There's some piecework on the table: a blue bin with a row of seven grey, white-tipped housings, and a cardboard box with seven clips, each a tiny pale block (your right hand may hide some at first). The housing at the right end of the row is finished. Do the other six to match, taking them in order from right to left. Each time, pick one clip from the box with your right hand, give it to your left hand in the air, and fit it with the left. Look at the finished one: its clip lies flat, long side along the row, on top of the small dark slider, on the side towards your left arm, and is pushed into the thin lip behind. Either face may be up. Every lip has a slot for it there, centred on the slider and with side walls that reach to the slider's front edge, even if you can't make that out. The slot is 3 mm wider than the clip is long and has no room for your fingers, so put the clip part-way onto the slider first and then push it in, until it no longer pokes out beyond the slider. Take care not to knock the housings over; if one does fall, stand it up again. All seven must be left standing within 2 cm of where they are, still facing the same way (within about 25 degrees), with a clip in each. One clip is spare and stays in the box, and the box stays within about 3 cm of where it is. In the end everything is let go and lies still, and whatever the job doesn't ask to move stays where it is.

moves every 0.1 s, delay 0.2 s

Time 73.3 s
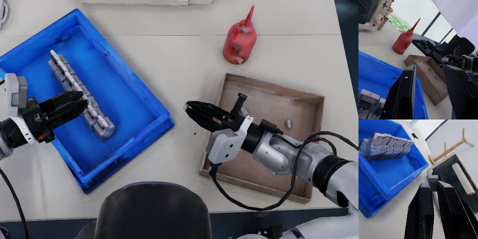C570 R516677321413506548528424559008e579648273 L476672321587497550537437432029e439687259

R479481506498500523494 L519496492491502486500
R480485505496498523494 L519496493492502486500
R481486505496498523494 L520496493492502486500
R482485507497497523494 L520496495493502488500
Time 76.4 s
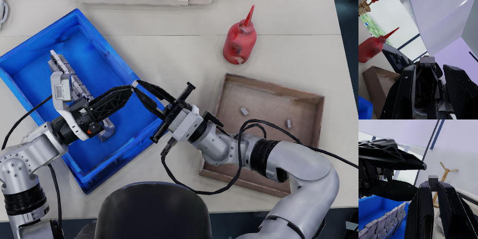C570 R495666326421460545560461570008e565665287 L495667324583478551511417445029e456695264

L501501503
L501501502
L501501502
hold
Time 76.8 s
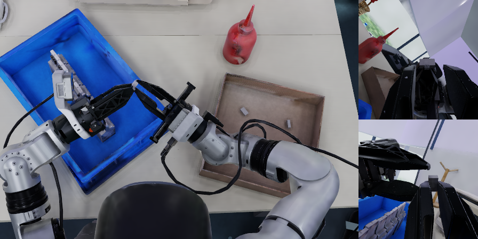C570 R495666326421460545560461570008e565665287 L496666324583477551511417445029e457695265

hold
L499501501499499501483
L499501501499499501483
L500500500500500500490
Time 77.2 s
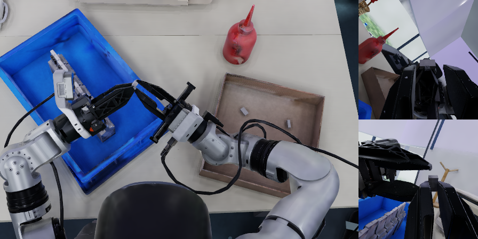C570 R495666326421460545560461570008e565665287 L496666325583478551511417445026e457695265

hold
hold
hold
hold
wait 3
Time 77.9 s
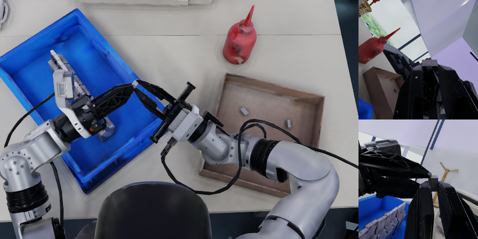C570 R495666326421460545560461570008e565665287 L496667325583478551512417446015e457695265

L500500500500500500508
L500500500500500500508
L500500500500500500506
hold
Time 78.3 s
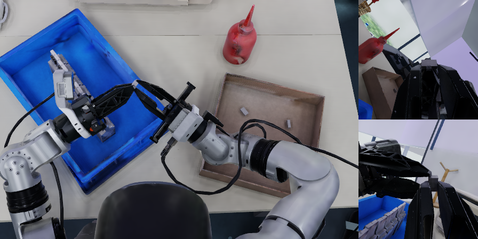C570 R495666326421460545560461570008e565665287 L496666325583478551512417445020e457695265

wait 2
L499501499
L498501498
L498501498
L498501498
L499501499
L500500500
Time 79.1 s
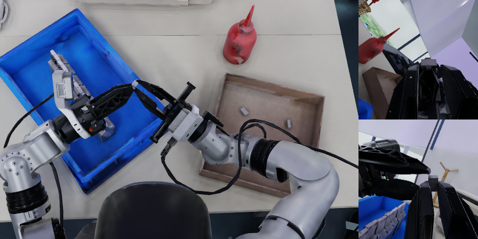C570 R495666326421460545560461570008e565665287 L495666325583478551512417445023e457695265

hold
hold
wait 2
L500500500500500500489
L501500500500500500489
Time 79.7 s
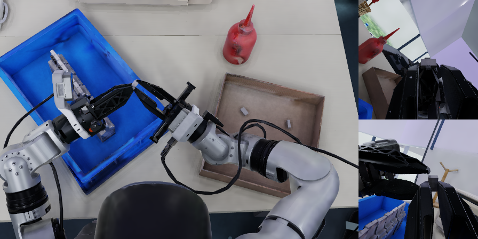C570 R495666326421460545560461570008e565665287 L495666325583478551512417445023e457695265

L501500500500500500493
hold
hold
hold
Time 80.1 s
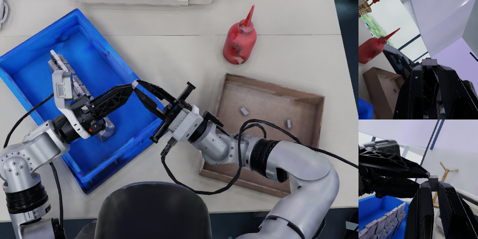C570 R495666326421460546560461570008e565665287 L495667325583478551512417445015e457695265

L500499500500500500507
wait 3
R500500500500500500514 L500500500500500500490
R500500500500500500514
R500500500500500500510
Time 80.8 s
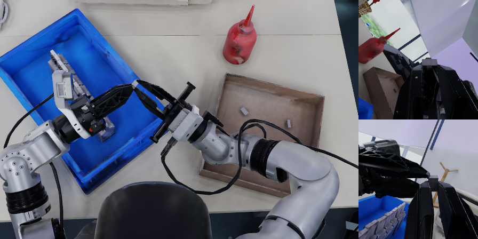C570 R495666326421460546560461570009e565665287 L495667325583478552512417446015e457695265

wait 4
R501501500
R505503497
R509504495
R514506492498499499500 L495501500501500502490
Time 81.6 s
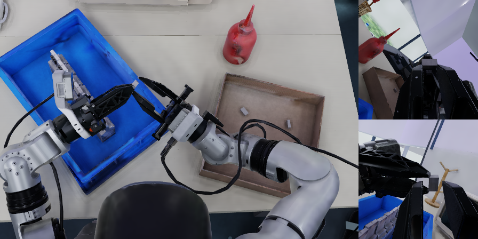C570 R496667326421460546560461570020e566665287 L496667325583478551512417446015e457695265

R516508490496498497500 L490502501502500503490
R518510490491497493500 L481505502503500507490
R518511493486497490500 L475508505504499510490
R520511498482498489500 L471509505507498515490
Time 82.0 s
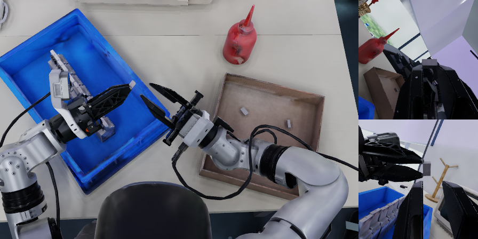C570 R501669323419464546558461571020e569664284 L494666324584479550513419444015e454694265

R519513500480498488500 L471509505509498517490
R520514502479499487500 L469509506510498519490
R520515502478500487500 L469510507510497519490
R520515503478501487500 L468510506510497520490
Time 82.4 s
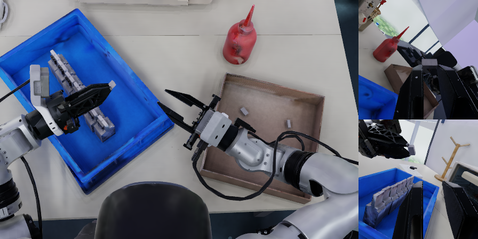C570 R508672323414485548550466580020e575655279 L485668325587489548527428436015e445690265

R520516504478501487500 L468510506510497520490
R521516505478502486500 L466510506510497520490
R521516504478503487500 L467510506511497519490
R522516504478504486500 L465509507511497520490
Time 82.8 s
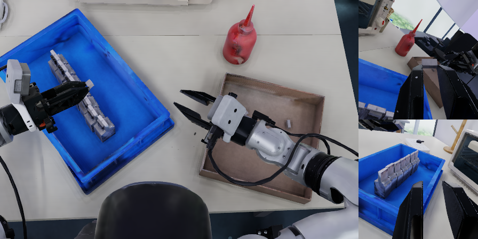C570 R515676324413511549545477586020e579647274 L475671326587504548542444428015e436683264

R522517504478504486500 L465508507512497521490
R522516505479505486500 L464509507511497521490
R524516505479506486500 L465511506512497521490
R526515507480507485500 L465513507512496521490
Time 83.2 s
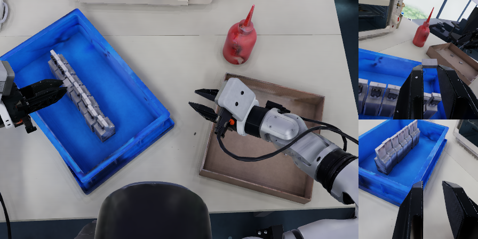C570 R521680325419537545545490589020e579641271 L465673327585517550552465422015e431677262

R526513507481507485500 L466515507512496521490
R525513507482508485500 L471518507510497518490
R524512506482508485500e494497511 L475522507508497516490
R524511507483509485500e492498513 L485525507505497511490
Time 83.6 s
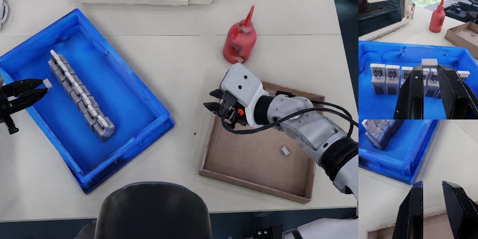C570 R529684327430560539549501587020e578638272 L456678329580528554558488420015e429675261

R524509507483509485500 L492528507504497508490
R525508508485509484500 L499528508502498505490
R526509508485510484500 L502527509501498504490
R528511508486511483500 L506519512501498503490
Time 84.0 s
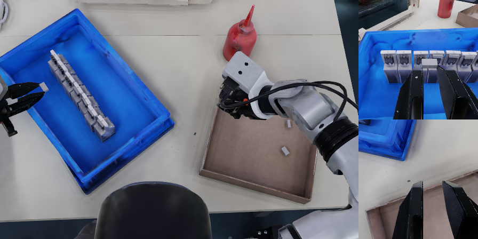C570 R535689328446579529557509582020e575636277 L454687331576533556559499419015e431677261

R528512507486511482500 L509512513501498502490
R526512507487511482500 L507506512501497502490
R526513507487512482500 L504504510500497502490
R525514507489512482500 L501502508500498502490
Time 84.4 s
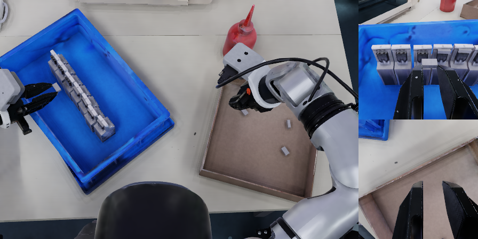C570 R542693330465592517566511574020e568635284 L458693334576533556559500419015e433680264

R525515507489512481500 L500500506
R521518504491511482500 L497500504
R519517504493511483500 L495500503500497502490
R514510503496508489500 L494499503501497502490
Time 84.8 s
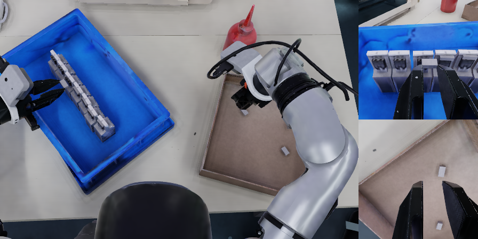C570 R547699331486599505575507566020e559637292 L461694336576534555559500419015e435680265

R511508504499505493500 L495499503
R511508504500504495500 L494499502
R508510503501502496500 L495499502
R507507504501502496500 L496499501
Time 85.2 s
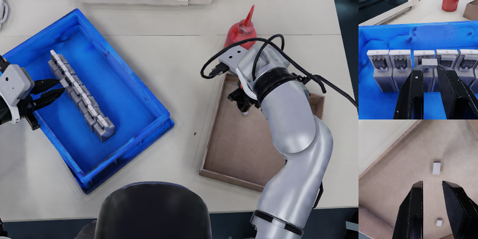C570 R549704331497600499580503560020e553641295 L461694336575535556560500420015e435680265

R507503504502502498500 L497500500
R506503504502502498500
R506504503
R505506503
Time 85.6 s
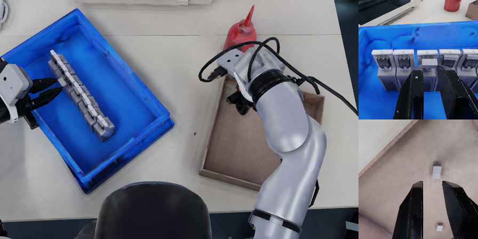C570 R550708331499600498580501560020e552643296 L460694337574535557561501421015e435680265

R503505503
R504502504
R504499503
R504498503
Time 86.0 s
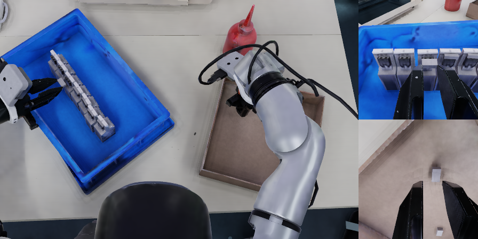C570 R550710331500600499580501560020e553644296 L459694337574535558561501421015e434680265

R504498503
R505498502
R505498502
R504498502
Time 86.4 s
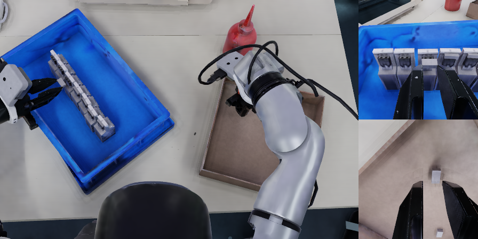C570 R550710332500600499580501560020e552645296 L459694337574535558561501421015e434680265

R503498502
R502498502
hold
hold
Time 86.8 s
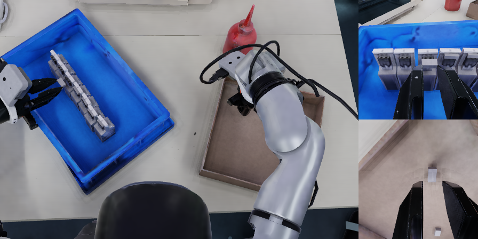C570 R551710332501600500581499559020e552645296 L459694337574535558561501421015e434680265

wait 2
R499503500 L501500501
R498506501 L502500501
R498509501 L503500502
R498510501 L503500502
R499508500 L504500502
R499507500 L504500502
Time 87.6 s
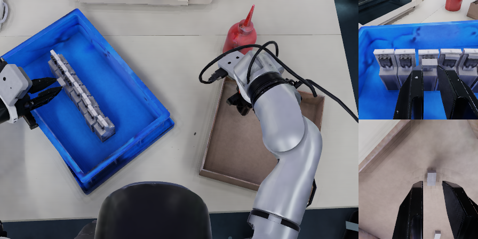C570 R551711333501600500581499559020e552646297 L459693337574535558561502421015e434680265

R499506499 L504500502
R499505499 L505500502
R499504499 L505500501
R499503499 L504501501
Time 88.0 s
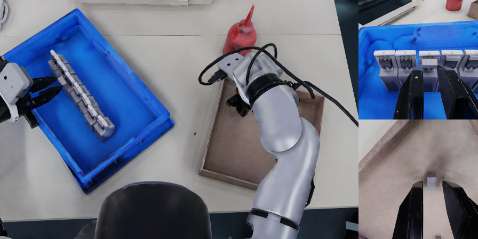C570 R551713333501600500581499559020e551647297 L460693337573535558562502421015e435680266

R499503499 L504500501
R499502499 L504501501
R499502499 L504500502499501499508
R499501499 L503500502
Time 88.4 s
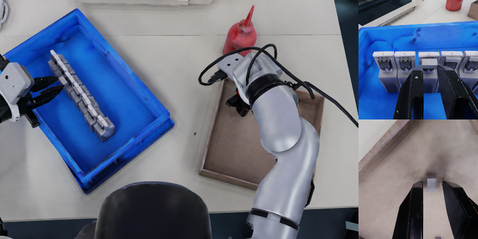C570 R551714333501600500581499559020e551647297 L460693338574535558561502421015e435680266

R499501499499500501480 L502501502
R499501499499500501480 L502502501
R501501500500500500493 L503502501
R501501500500500499494 L503502501
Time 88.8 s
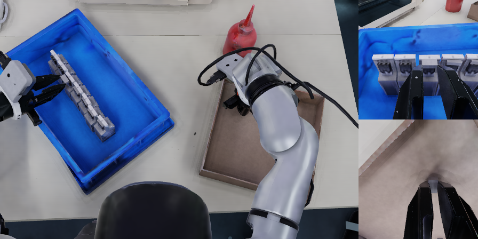C570 R550714333500600500581500559008e551648297 L461693338574535558561501421015e435680267

R501501500500500499494 L503502501
R501501500500500499494 L502502501
L501502501
hold
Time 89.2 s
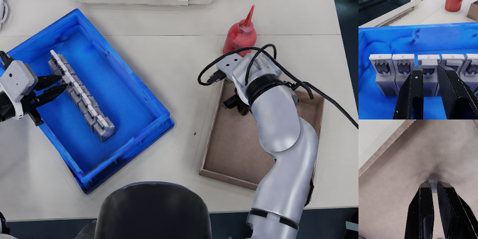C570 R550714333500600500581500559007e551648297 L462694338574535557561501421015e435680267

hold
hold
hold
hold
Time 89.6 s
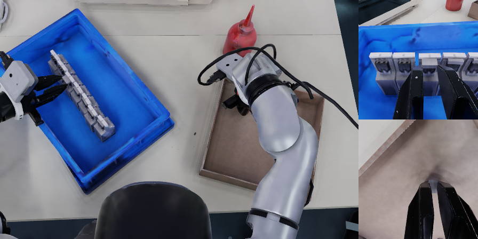C570 R550714333500600500581500559008e551648297 L462695339574535557561501421015e436680267

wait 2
L500499500500500500514
L500500500500500500505
L500500499
L500500500
hold
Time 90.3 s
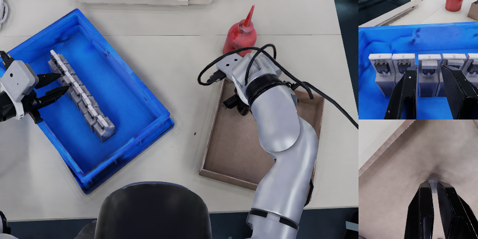C570 R550714333500600500581500559008e551648297 L462694339574535557561501421023e436680267

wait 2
L499500499
L498500498
L497501497
L495501496
L495500497
L496498498
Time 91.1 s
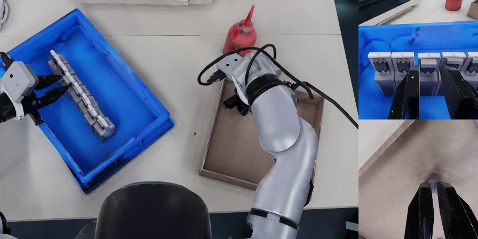C570 R550714333500600500581500559008e551648297 L462695338574535557561501421021e436680267

L497498499
L498499499
L498499499
L498499499
hold
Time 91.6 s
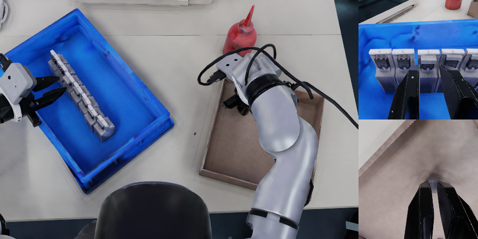C570 R550714333500600500581500559008e551648297 L461695338574536557561501421021e435680266

hold
hold
hold
hold
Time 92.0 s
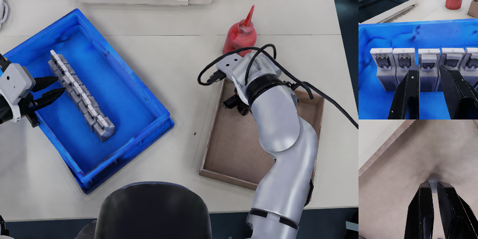C570 R550714333500600500581500559008e551648297 L460695338574535557561501421021e435680266

R501500499 L500500500500500500487
L500500500500500500487
R501498500 L502499501500500500493
R501497500 L503499502
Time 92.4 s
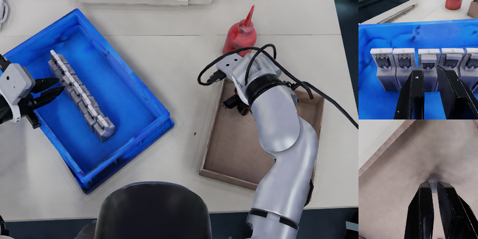C570 R550714333500600500581500559008e551648297 L460695338574535557561501421011e435680266

R501493499 L504499503
R501488499 L505500503
R500480500501499502494 L505500504
R499475500502499504494 L506501504
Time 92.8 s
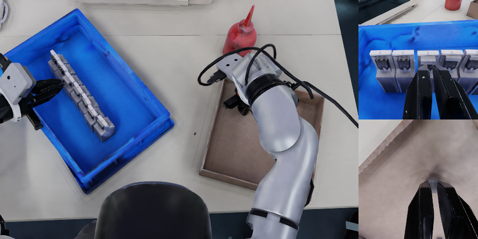C570 R551713333501600500581499559008e552647297 L461694338574535557561501421005e435680266

R498473500505496509494 L505501503
R497474500507493513494 L504502503
R491474500510490518494 L503502502
R488474500511489518494 L502502502
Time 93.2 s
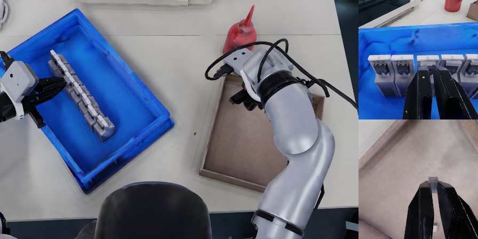C570 R552705333496600504580501560008e556641294 L462694338574535557561501420005e435680267

R484474500513488518494 L502502501
R481474500513488518494 L502502501
R478475499514488518494 L497501498
R474475499515488518494 L493499495
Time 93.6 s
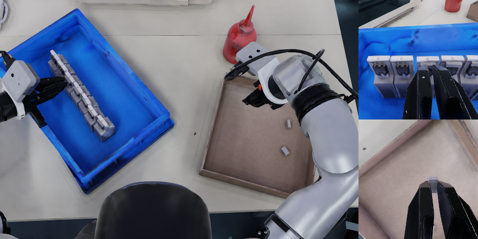C570 R551698332475596515573508568008e566637286 L462694339574535557561501421005e436680267

R473476498516489517494 L489494492500500500524
R470477498517489518494 L486489490501500500524
R468480496516489518494 L488480491501500498514
R466480496517489518494 L489475491
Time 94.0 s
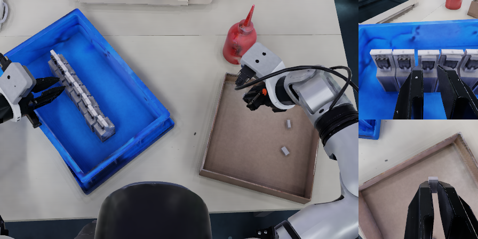C570 R546691331456586527564509576008e573636279 L460694337574536557561501421021e435680266

R467481495518490518494 L491471492497500494500
R467480495519491518494 L493471492495500491500
R467480495519492517494 L499472491493500486500
R467479496519492517494 L504472490492501483500
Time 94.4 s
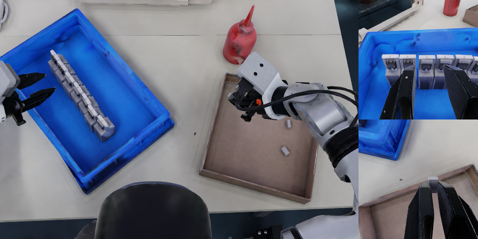C570 R538688329438570536555506583008e578638273 L456686334575534557561498421029e432677264

R469479495520493517494 L511475488491501481500
R470479495520493517494 L516479487490501480500
R471478494521494516494 L521483486490501479500
R471480494521494516494 L524488486489501479500
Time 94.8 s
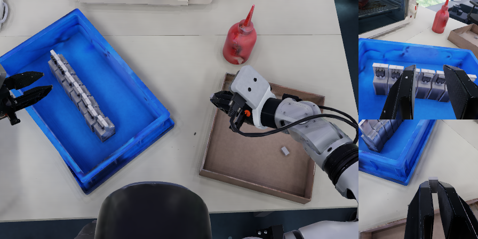C570 R529684328425549544550498587008e580641270 L458678331581525554559479422029e431676263

R470479492521494516494 L525491485489501479500
R471479492521495515494 L526493485488501479500
R473479492521496515494e498520507 L525494486488501479500
R473480492522497515494e497524509 L526494486489501480500
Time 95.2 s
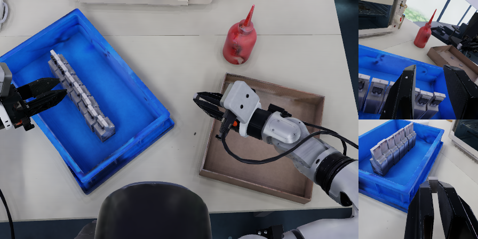C570 R521681326417525549548487587008e580646271 L467674327585511551550456426029e433680262

R474478493523498515494 L526495486489501480500
R475473496524499515494 L526495485489501480500
R475477495523499515494 L526495486489502480500
R476479495522500515494 L527495487489502480500
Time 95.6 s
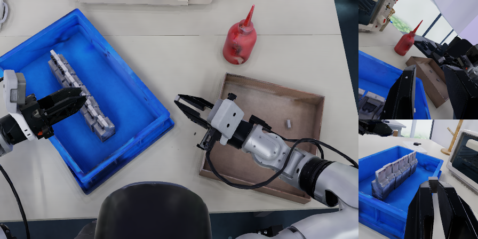C570 R512677324414500551550476583008e578654275 L476673323586497551537436433029e439687260

R478479497521501514494 L527494489490502483500
R479479498520501514494 L528494490491502485500
R487484500514501509494 L519496492495502491500
R489485502510501506494 L517496496497502494500
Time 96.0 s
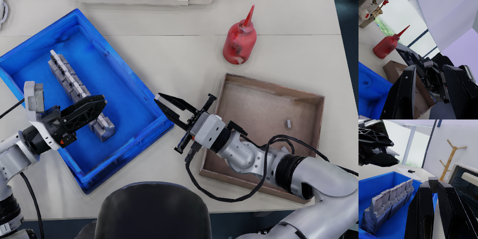C570 R504673323417474549555467576008e573663280 L485671320584483552521421442029e449694259

R490485504507501504494 L516496500497502496500
R486486504506500504494 L518494502497503495500
R490488505505500503494 L514494502499503496500
R492489504503500502494 L511495503499503497500
